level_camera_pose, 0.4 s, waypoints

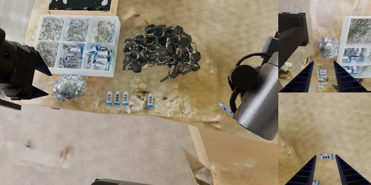R 189 679 165, 18 92 34, 91 -2 -41, 49. L -327 618 173, 10 99 -5, 8 4 100, 50. Camera 715, -14 97 22, 99 14 0
R547670291518592534591498459049 L418655293510599495508504600050

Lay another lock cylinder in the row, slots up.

R547672290517592534591498460050
